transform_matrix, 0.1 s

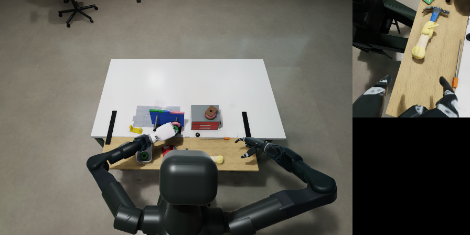R 389 -305 178, -16 47 -87, 95 30 -2, 79, tips 8 75 177, 7 171 186, -5 90 119, -23 94 124, -42 95 121. L 498 78 162, 63 -15 -76, 20 -92 34, 29, tips -14 110 164, -14 164 173, 1 110 113, 22 112 112, 38 116 113. Camera -89 12 1257, 53 4 -85, 4 -100 -1
right matrix: -0.251 0.954 -0.164 0.389 0.829 0.300 0.472 -0.305 0.499 -0.018 -0.866 0.178; gripper: 0.079; thumb: 0.008 0.075 0.177; index: 0.007 0.171 0.186; middle: -0.005 0.090 0.119; ring: -0.023 0.094 0.124; little: -0.042 0.095 0.121
left matrix: 0.754 0.196 0.627 0.498 0.362 -0.920 -0.148 0.078 0.548 0.339 -0.765 0.162; gripper: 0.029; thumb: -0.014 0.110 0.164; index: -0.014 0.164 0.173; middle: 0.001 0.110 0.113; ring: 0.022 0.112 0.112; little: 0.038 0.116 0.113

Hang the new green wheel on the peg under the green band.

right matrix: -0.251 0.954 -0.164 0.389 0.829 0.299 0.473 -0.305 0.500 -0.017 -0.866 0.178; gripper: 0.084; thumb: 0.008 0.076 0.177
left matrix: 0.675 0.117 0.729 0.496 0.312 -0.940 -0.137 0.118 0.669 0.320 -0.671 0.161; gripper: 0.000
